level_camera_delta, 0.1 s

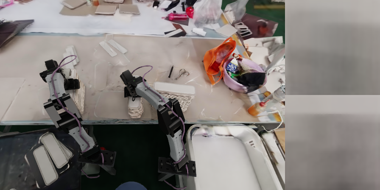R -29 806 546, -1 90 43, 100 -2 5, 71. L -429 764 559, -8 91 40, 98 0 18, 73. Camera 923, 2 83 55, 100 -3 0

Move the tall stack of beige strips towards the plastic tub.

R501418493510500504459 L500500500500500500460
